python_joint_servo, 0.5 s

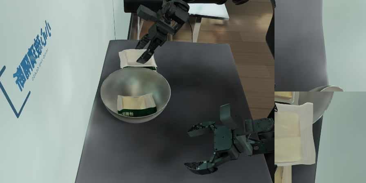R joints -5 -40 16 -119 -78 59 -48, 442 -217 190, 57 7 -82, 13 -99 0, 77. L joints 57 11 4 -143 7 26 -2, 267 232 198, 80 -11 -59, -14 -99 -1, 105. Camera 383 639 875, 5 -69 -73, -100 -8 1
right.servo_j([-0.095, -0.695, 0.280, -2.072, -1.360, 1.030, -0.838])
right.gripper.move(0.077)
left.servo_j([1.000, 0.187, 0.070, -2.491, 0.118, 0.460, -0.030])
left.gripper.move(0.105)

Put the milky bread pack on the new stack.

right.servo_j([0.021, -0.851, 0.223, -1.947, -1.199, 0.874, -0.516])
right.gripper.move(0.075)
